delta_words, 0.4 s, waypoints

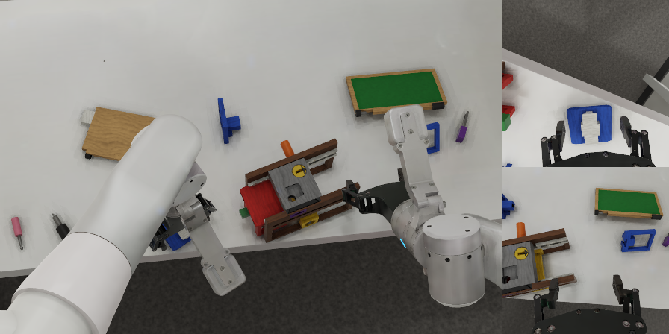R 179 924 363, -15 75 65, 97 -1 23, 69. L -103 1022 327, -1 100 1, -82 -1 -58, 70. Camera 1060, 0 92 39, 100 0 0

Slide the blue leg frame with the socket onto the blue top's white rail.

R right 0 close 1 L right 13 up 84 away 30 tipaway 9 ccw 24 tipright 1 close 49
